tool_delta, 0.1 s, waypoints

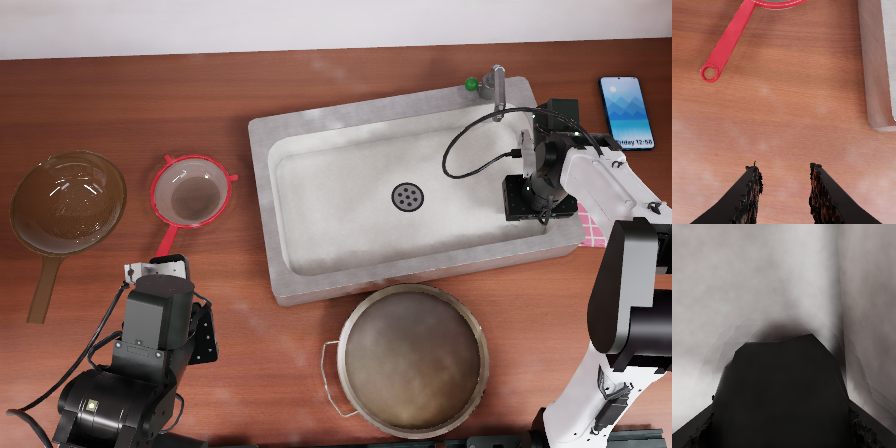R 314 867 378, 8 99 13, 100 -8 2, 47. L -204 732 170, -8 83 56, 99 0 13, 21. Camera 909, -1 93 38, 100 1 0

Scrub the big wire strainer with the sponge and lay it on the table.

R489454497506493493458 L500500500500500500499
